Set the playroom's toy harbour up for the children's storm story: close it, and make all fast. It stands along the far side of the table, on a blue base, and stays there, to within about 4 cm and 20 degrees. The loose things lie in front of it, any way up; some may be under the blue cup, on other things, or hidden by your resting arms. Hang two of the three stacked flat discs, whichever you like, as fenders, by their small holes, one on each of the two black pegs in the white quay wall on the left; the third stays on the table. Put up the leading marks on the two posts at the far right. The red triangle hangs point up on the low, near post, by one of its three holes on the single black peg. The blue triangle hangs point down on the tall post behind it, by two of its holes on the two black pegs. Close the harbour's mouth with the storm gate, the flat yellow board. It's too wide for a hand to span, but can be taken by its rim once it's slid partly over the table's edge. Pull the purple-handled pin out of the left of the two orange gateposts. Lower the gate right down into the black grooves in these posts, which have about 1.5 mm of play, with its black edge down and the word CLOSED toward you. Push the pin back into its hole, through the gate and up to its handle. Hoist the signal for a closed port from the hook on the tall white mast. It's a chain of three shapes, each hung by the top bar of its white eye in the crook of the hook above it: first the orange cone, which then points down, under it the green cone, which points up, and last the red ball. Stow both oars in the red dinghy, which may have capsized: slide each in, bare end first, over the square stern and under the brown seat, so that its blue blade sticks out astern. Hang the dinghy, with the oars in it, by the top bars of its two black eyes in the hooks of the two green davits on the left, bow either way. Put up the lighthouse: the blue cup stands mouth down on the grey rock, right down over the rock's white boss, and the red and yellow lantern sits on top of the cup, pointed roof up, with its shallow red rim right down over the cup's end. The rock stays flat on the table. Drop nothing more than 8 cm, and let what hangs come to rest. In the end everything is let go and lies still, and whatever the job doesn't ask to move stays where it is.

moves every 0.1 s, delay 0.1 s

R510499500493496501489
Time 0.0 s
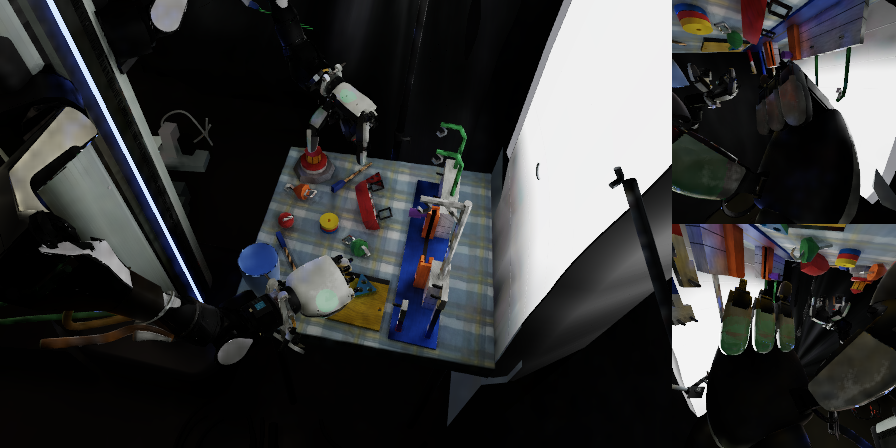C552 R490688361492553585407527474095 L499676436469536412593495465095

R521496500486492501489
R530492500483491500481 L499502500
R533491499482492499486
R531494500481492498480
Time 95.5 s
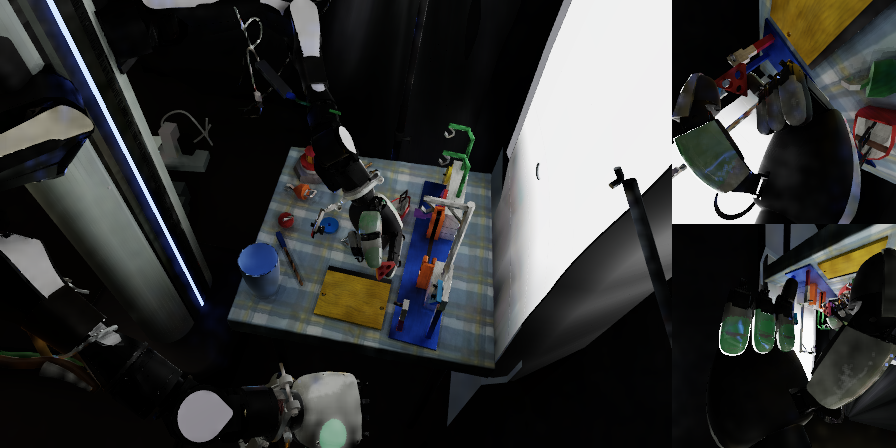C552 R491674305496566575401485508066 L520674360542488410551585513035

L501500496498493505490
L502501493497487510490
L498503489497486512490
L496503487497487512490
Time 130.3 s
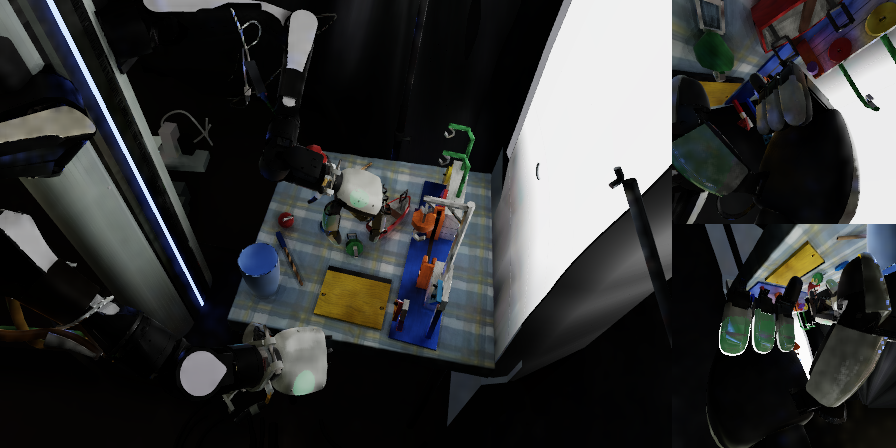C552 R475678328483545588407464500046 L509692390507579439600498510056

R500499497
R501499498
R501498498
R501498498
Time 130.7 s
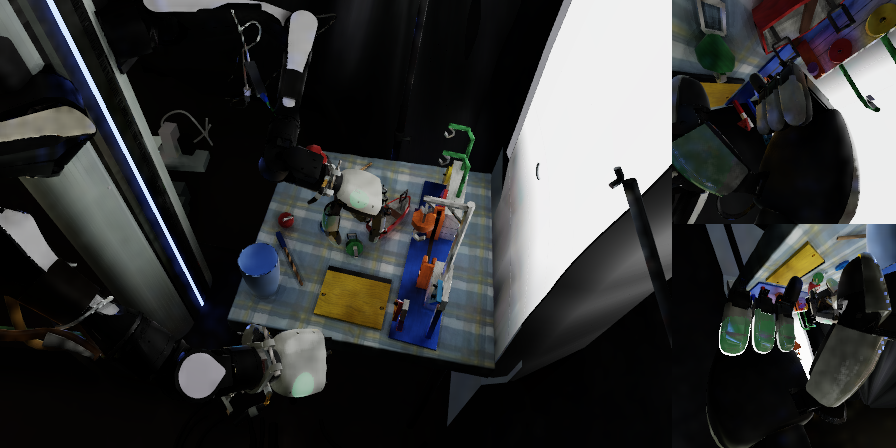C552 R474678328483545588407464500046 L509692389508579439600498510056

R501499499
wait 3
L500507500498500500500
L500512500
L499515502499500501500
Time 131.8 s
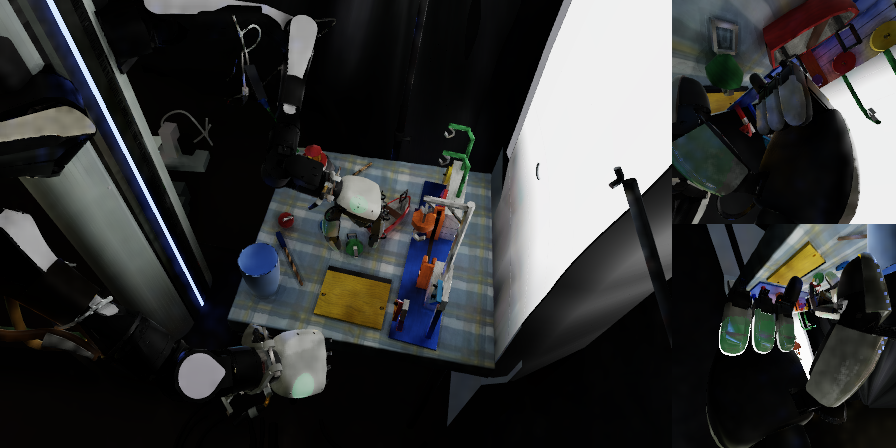C552 R475678328483545588407464500046 L509698390508577437599498511056

L500508500
L500507499
L499504499
L499502499
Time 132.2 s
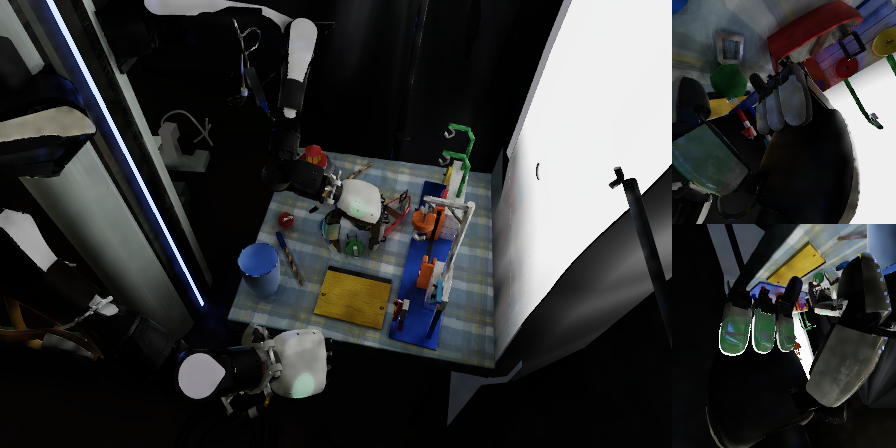C552 R475678328483545588407464500046 L509701390508577437599498511056

L500500499500500500466
L500500500500500500466
L500500500500500500476
L500500500500500500490
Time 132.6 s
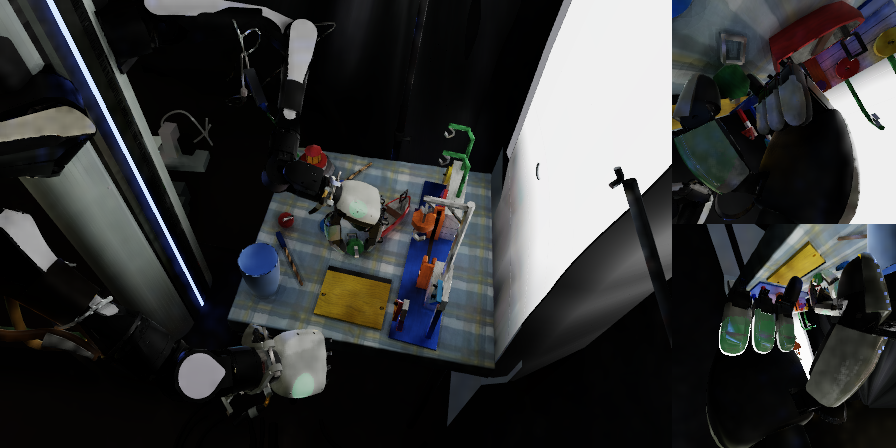C552 R475678328483545588407464500046 L509701390508577437599498511034

L500500500500500500491
L500500500500500500491
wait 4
L500488500
L500476500
L502475498502504496490
L505480497505507490490
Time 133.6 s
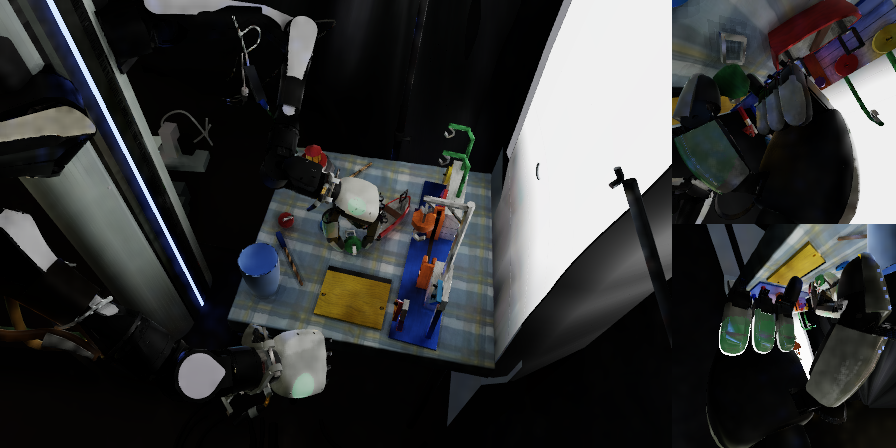C552 R475678328483545588407464500046 L509696389508578438600497508034

L504487496508510488490
L503490494509511487490
L502492491509512487490
L503492490509512487490
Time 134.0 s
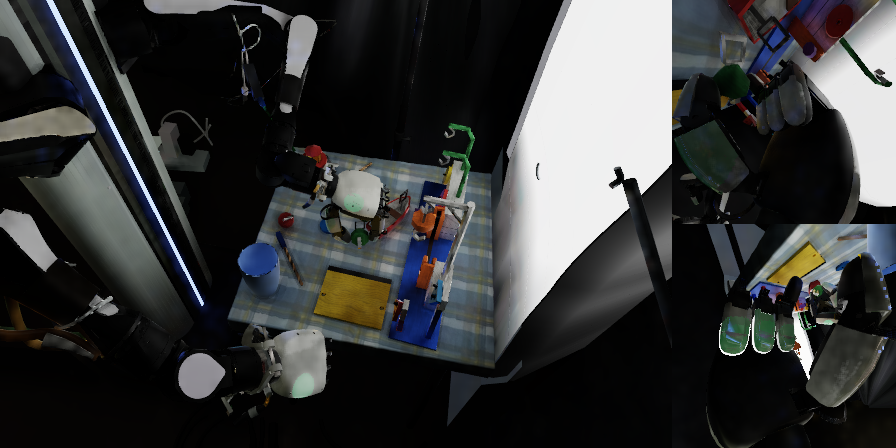C552 R475678328483545588407464500046 L512691389514583445598481496034

L504494491509512487490
L505495491510512487490
L505495492510512486490
L506495491509512486490
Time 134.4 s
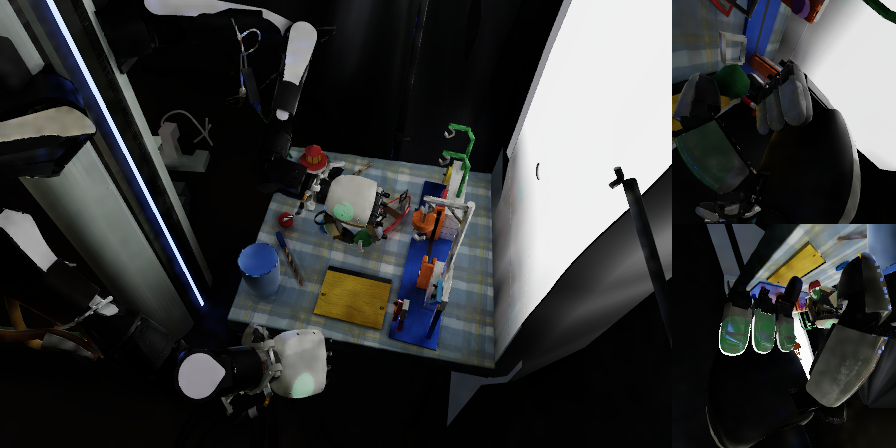C552 R475678328483545588407464500046 L514688385522587456589463474034

L506495491510511486490
L506495492510511486490
L506495491510511487490
L506495492510511487490
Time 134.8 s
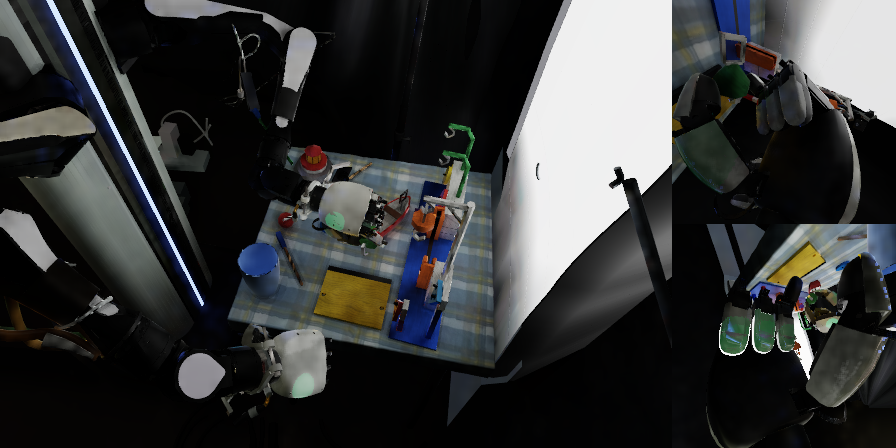C552 R475678328483545588407464500046 L516686382533587464576453455034

L507495492510511486490
L507495492510511486490
L507496493511511486490
L507495493511511486490
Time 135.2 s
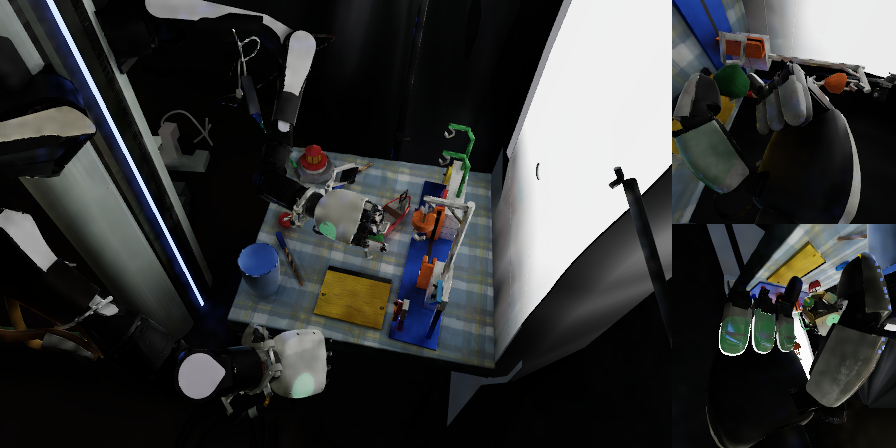C552 R475678328483545588407464500046 L518684380543585470560448440034

L507495493510511486490
L508495493510510486490
L508495495511510485490
L509495495511510485490
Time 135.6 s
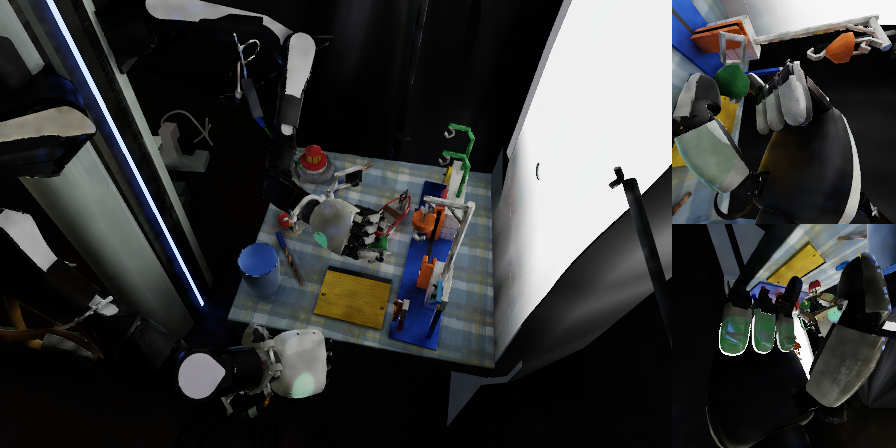C552 R475678328483545588407464500046 L520682376554580474540448424034

L509495496511510485490
L509495496512510486490
L508494496512509485490
L508494495511509485490
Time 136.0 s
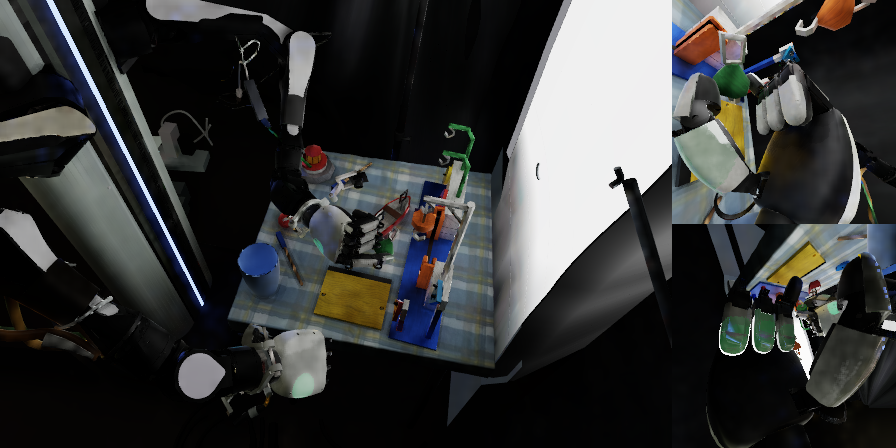C552 R475678328483545588407464500047 L522680373566572477518455413034

L508494495511509485490
L507495495512509485490
L507496496512508484490
L507496495511508484490
